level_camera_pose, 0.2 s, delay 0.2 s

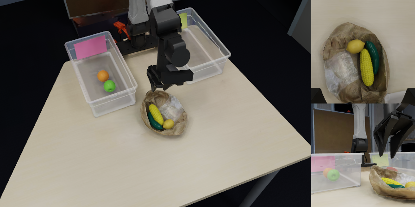R 10 778 636, -6 93 -36, -94 -18 -30, 39. Camera 880, 0 81 59, 100 0 0
R502694409494593464406482470039

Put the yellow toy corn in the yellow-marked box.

R501698405495594466407483467039
